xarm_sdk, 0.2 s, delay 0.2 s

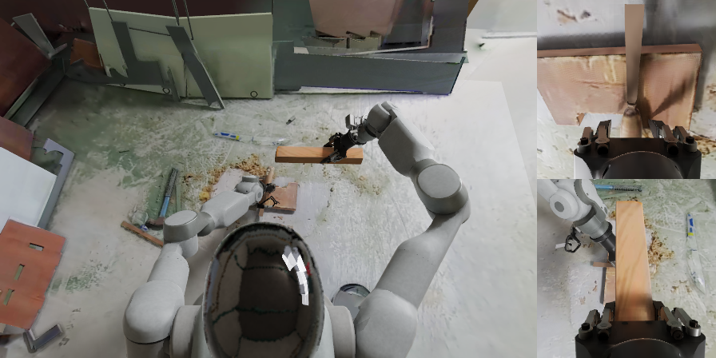R 617 -181 354, 0 50 -87, 100 0 0, 44. L 628 14 45, 49 -23 -84, 17 97 -17, 52. Camera -11 1 1506, 42 1 -91, 5 -100 2
right.set_servo_cartesian([617.0, -180.7, 353.5, -179.7, -30.1, 89.8])
right.set_gripper_position(384)
left.set_servo_cartesian([628.5, 14.3, 44.8, -168.8, 30.7, 176.1])
left.set_gripper_position(460)

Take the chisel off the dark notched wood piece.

right.set_servo_cartesian([617.1, -180.6, 353.6, -179.7, -30.0, 89.8])
right.set_gripper_position(0)
left.set_servo_cartesian([629.9, 16.5, 45.2, -168.7, 30.7, 176.6])
left.set_gripper_position(0)
